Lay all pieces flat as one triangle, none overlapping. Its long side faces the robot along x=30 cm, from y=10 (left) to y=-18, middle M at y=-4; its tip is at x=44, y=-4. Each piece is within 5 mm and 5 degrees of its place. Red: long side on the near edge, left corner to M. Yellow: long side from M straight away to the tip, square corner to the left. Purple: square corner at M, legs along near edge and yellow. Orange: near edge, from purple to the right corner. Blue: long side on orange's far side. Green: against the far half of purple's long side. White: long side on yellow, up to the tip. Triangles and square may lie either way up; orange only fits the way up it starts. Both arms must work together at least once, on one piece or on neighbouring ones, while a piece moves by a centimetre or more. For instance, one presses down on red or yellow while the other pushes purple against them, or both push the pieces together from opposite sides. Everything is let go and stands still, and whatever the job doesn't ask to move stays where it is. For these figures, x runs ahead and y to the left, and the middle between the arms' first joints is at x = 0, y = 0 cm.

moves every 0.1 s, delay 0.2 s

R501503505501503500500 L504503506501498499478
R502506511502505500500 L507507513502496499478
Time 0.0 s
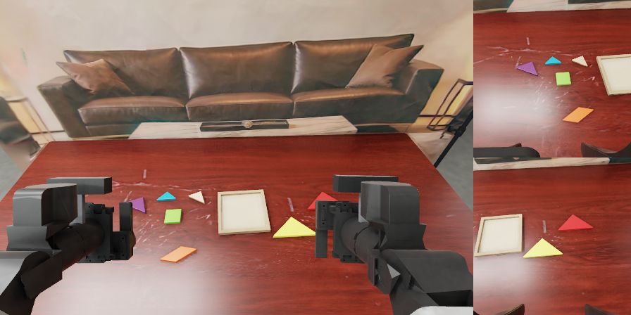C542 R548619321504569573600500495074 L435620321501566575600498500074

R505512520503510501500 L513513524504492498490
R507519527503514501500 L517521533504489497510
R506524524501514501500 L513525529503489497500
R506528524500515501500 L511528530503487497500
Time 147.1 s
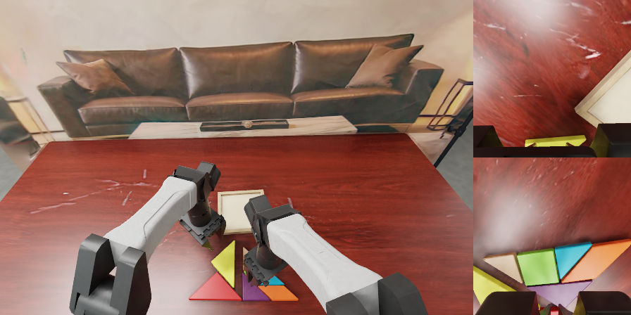C542 R507666318498600506556506418009 L482666343502599511569491572036

L500498502
R500505499498500500500 L500504500499500500500
R501510498496500499500 L500508500498500500500
R501510498496500499500 L500509500
R501511497496500499500 L500509499498500501500
R501508498497500499500 L500507500
R501508498497500499500 L500506500499500501500
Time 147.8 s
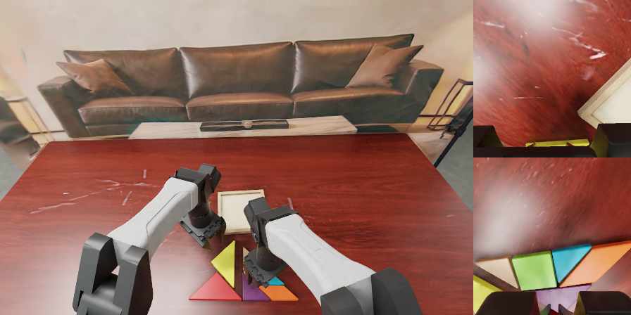C542 R508669317499600503556503417009 L482669343501600508569493572036

R501507498 L500506500
R501508497497500499500 L500508499498500501500
R501508497497500499500 L500509499
R501509497497500499500 L500508499498500501500
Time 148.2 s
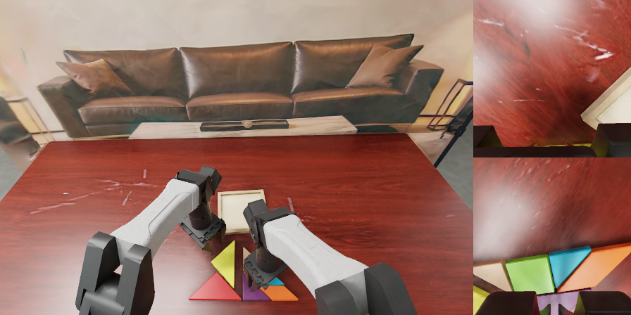C542 R508671317500600500556500417009 L482671342501600507569495572036

R501507498497500500500 L500505500
R501504498 L500502500
R500504498
R500504498 L501498502
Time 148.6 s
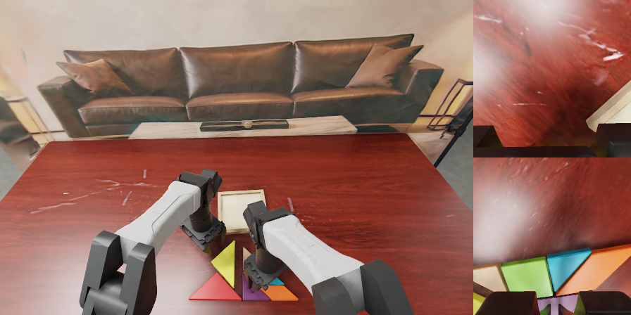C542 R508672316500600499556499417009 L481674342500600504569497572036

R500504498 L501497502
R500504498 L501498502
R500504498 L501498501
R500504498 L501498501
R500503498 L501498501
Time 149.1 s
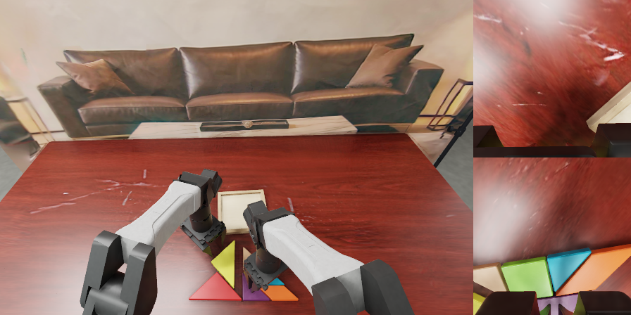C542 R508672316500600499556499417009 L481674342500600505569497572036

R500503498 L501498501
R500503499 L501499501
R500503499 L501499501
R500503498 L501498501
R500503499 L501499501
R500503499 L501499501
R500503499 L501499501
R500503498 L501499501
R500503499 L501499501
R500503498 L501499501
R500503498 L500499501
R500503499 L500499501
R500503499
R500503499
R500503498
R500503498
R500503498 L503499498
R500503499 L506499495499500500500
R500503499 L509499492
R500503499 L510498490498500501500
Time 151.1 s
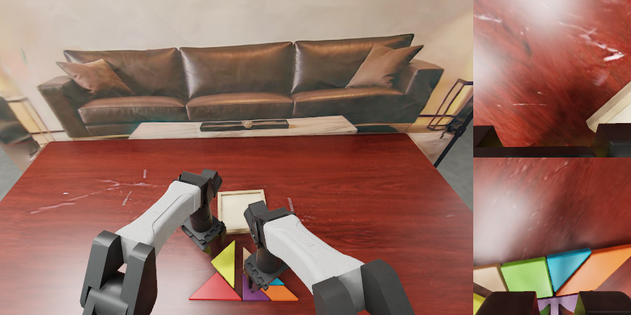C542 R508672316499600499556499417009 L481674342500600505569497573036

R500503498 L512498487497501501500
R500503498 L511498485496501501500
R500503499 L507498489
R500503498 L506498491
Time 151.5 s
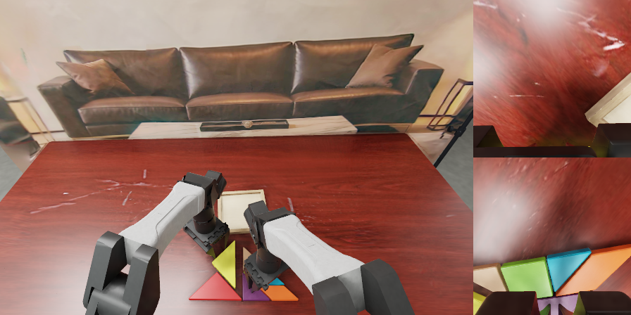C542 R508672316499600499556499417009 L485674339500600503569498572036

R500503498 L506498491498500501500
R500503499 L507498491
R500503499 L508498489
R500503499 L508498489498501501500
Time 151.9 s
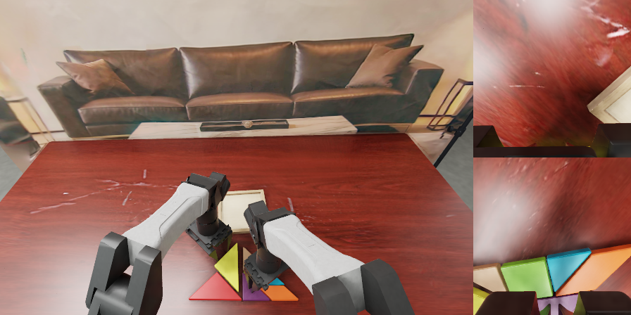C542 R508672316499600499556499417009 L486673338499600501569500572036

R500503498 L505498490
R500503498 L502498491
R500503499 L501498493
R500503498 L500498494
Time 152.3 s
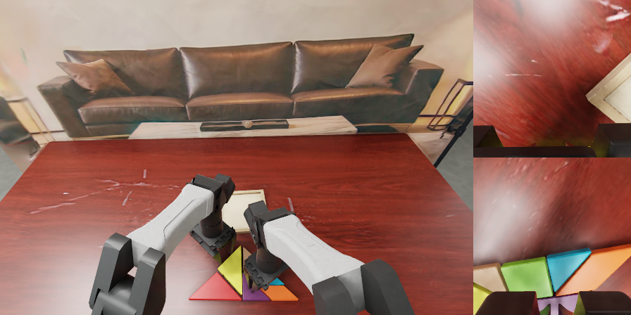C542 R508672316499600499556499417009 L488673336499600501570501572036

R500503498 L500498494
R500503499 L500498494
R500503499 L500498494
R500503499 L500498495
R500503498 L499498495
R500503498 L499498495
R500503499 L499498495
R500503499 L500498495
R500503499 L500497496
R500503498 L500497496
R500503499 L500497496
R500503498 L500497496
R500503499 L500497496
R500503498 L500497496
R500503499 L500497496
R500503498 L500497496
R500503498 L500497497
R500503499 L500496499
R500503499 L500495500
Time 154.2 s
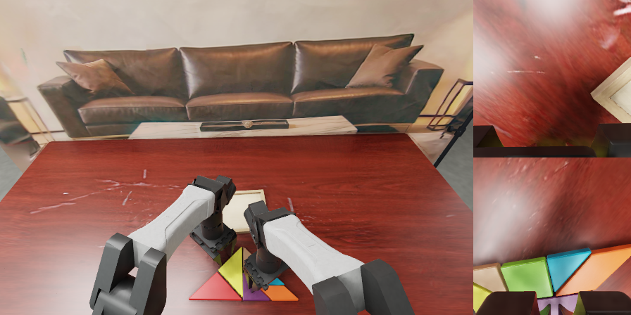C542 R508672316499600499556499417009 L488674335498600499570503572036

R500503498 L500494501
R500503498 L500494501
R500503498 L501494501
R499494501502500500500 L501494501
R499485503505500501500 L501494501
R499471505509499502500 L501494501
R499456508514498503500 L501494501
R498449509516497504500 L500494502
R504450505517491500500 L501485503503500499500
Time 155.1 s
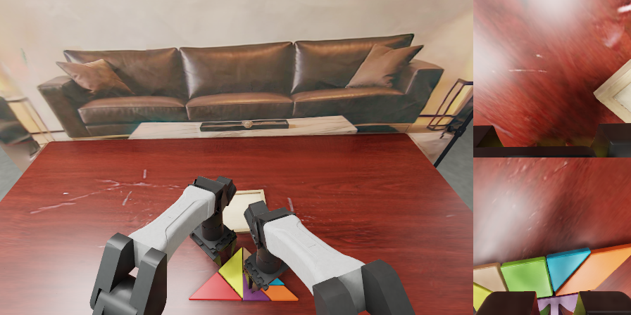C542 R508671316499600500556501417009 L488674334497600498570503572036

R511458499515484496500 L502476505505500498500
R516470494512480493540 L503462507509500496500
R519478491510478491540 L504448510513501494500
R518482491508480491540 L504445510514501494500
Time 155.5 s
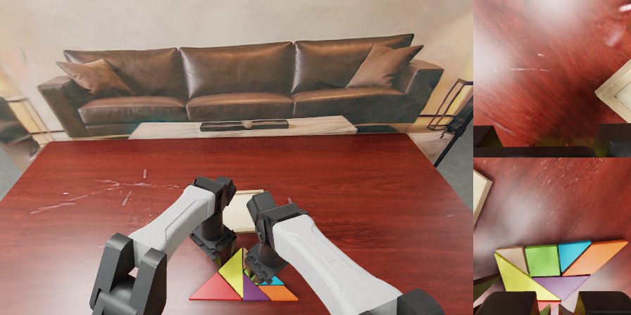C542 R509660318497599513564512424022 L488672334498600499570503572036

R519481491509479490530 L498449502514507497500
R521479492511477490517 L492458493514513501500
R523477491512474490500 L486473485512520505538
R523476493513473490500 L484482484512524507538
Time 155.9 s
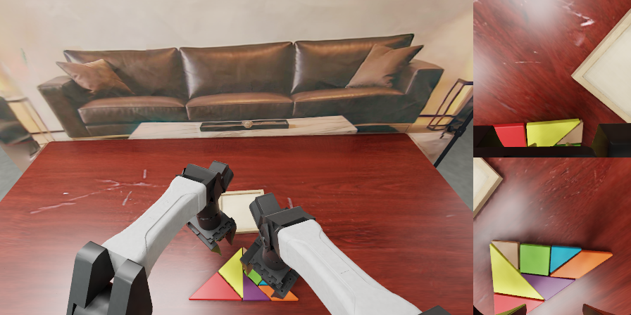C542 R514659314502599516578509438074 L488657334502599512572490569036

R522477494514472491500 L483487487513526508525
R522478495514471491500 L482490488514527508500
R522479495514471491500 L482489489515528508500
R523478496514471492500 L482487491515528507500
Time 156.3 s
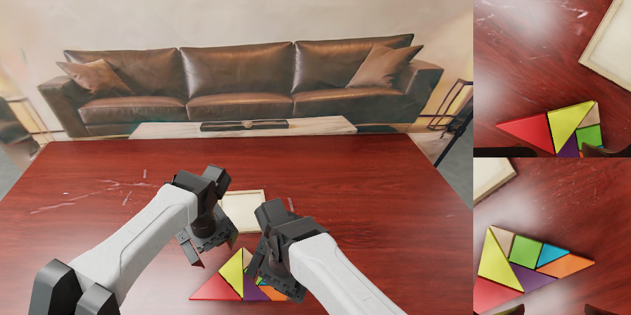C542 R519655309503597524592506461074 L483653325498598518586492551075

R523478497515472493500 L483486493516529506500
R523478497515472494500 L484486494516529505500
R521479497514471495500 L484487492516529504500
R520479496514470496500 L485487492515529504500
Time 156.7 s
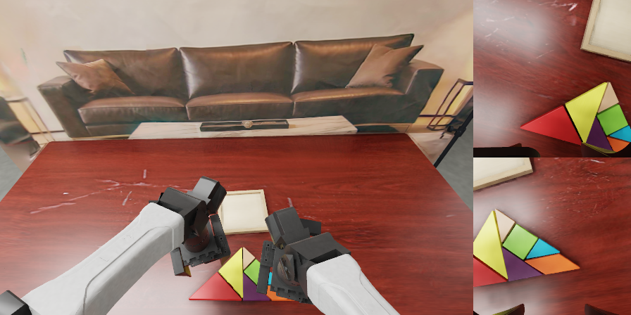C542 R525653306502595533599503486074 L477651318499596528596494526074

R518480496513469497500 L485488492515529503500
R517480495513469497500 L486488493515530503500
R516480495512469499500 L486488492514530502500
R515481494512468499500 L487488491513530501500
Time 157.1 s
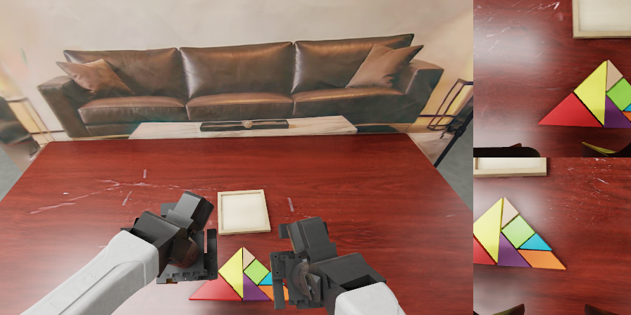C542 R531650303496592539600501508074 L471649312503593537600495503074

R515482493511468501500 L488488491512531499500
R514482492511467501500 L487489490512531499500
R511484491509470502500 L488490490511529498500
R507486490507473502500 L490491491509527498500
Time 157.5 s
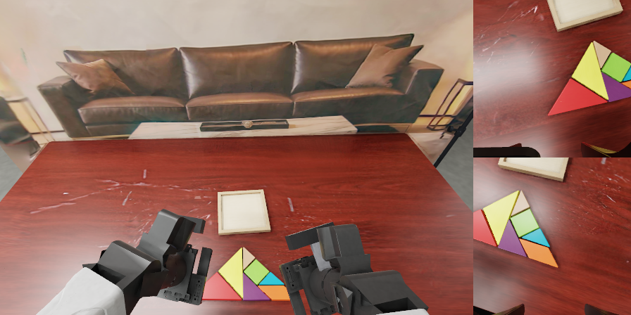C542 R537646302482588544593501536074 L466646305515588544596497473074

R503488490506478502500 L494492494508524498500
R501488491505482502500 L496493497506521498500
R500488493505486501500 L497495497505518498500
R500487495505489501500 L497496497504516498500
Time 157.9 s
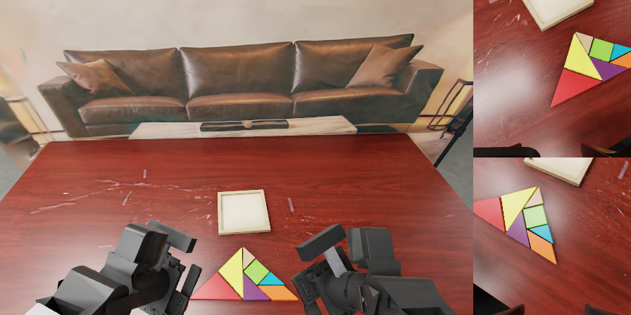C542 R540645300472586542585502553074 L462644301525585546589498455074

R501486496506491501500 L496497495504514498500
R501486498506493500500 L496497494503513498500
R501486499505495499500 L496497494503513498500
R499487500505496499500 L497498495502511498500
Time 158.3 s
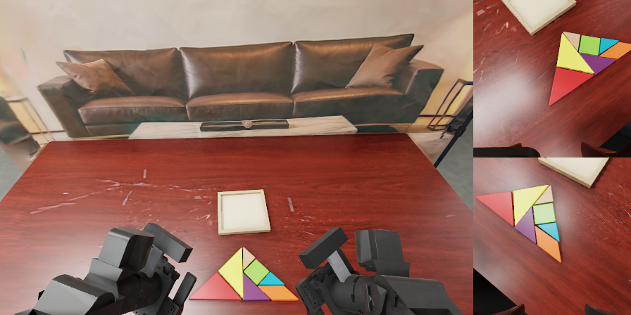C542 R540645298466585539580504560074 L461643300533583545582498443074

R500486500505497499500 L499499496501508499500
R500486501505498499500 L500500497500506500500
R500486501505498499500 L500501498500504500500
R500486501505499499500 L499501499500503500500
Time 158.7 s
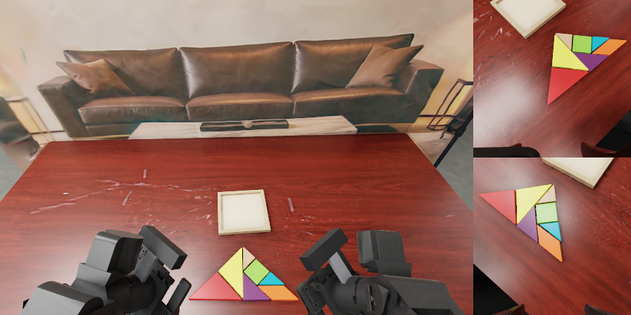C542 R540645298465585539578504562074 L460642299537582544578498438074

R500486501505499499500
R500486502505499499500
R500486502505499499500
R500486502505499499500
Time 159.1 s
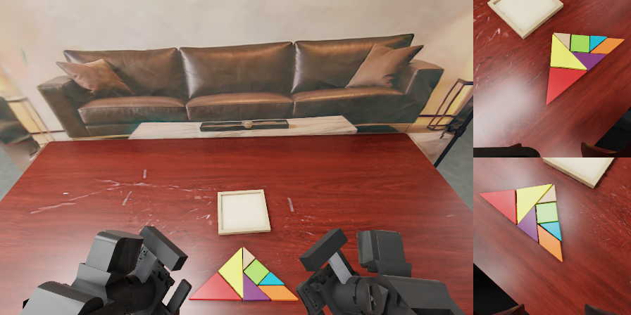C542 R540645298465585539578504562074 L460642299538582543578498437074

R500486502505499499500
R500486502505499499500
R501487502505499499500
R501489501504499499500
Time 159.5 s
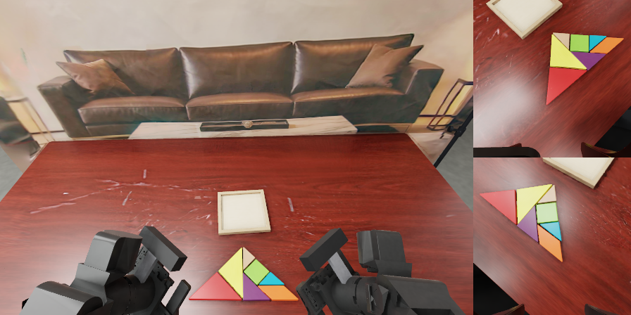C542 R540645298465585539578504562074 L460642299539582543577498436074

R500494500
R500499499
hold
hold
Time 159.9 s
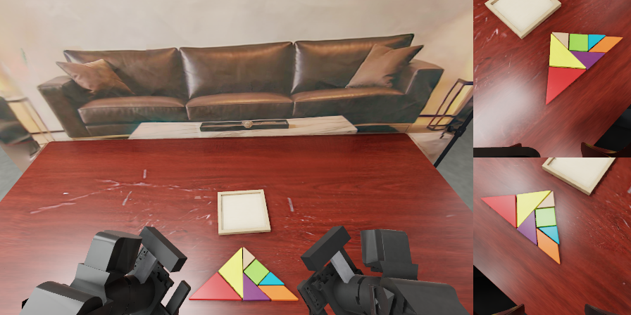C542 R540642298465584542578501562074 L460642298539582543576498435074

hold
hold
hold
hold
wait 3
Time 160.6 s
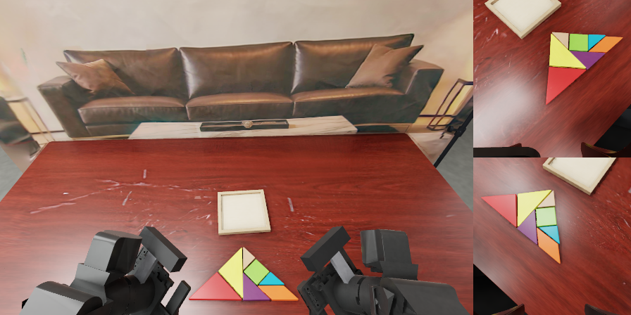C542 R540642298465584542578501563074 L460642298539582543576498435074

hold
hold
hold
hold
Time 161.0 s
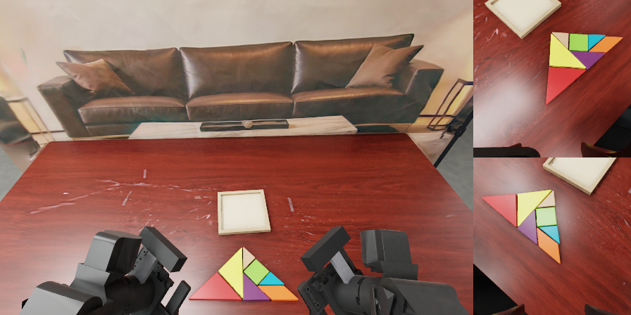C542 R540642298465584542578501563074 L460642298539582543576498435074

done
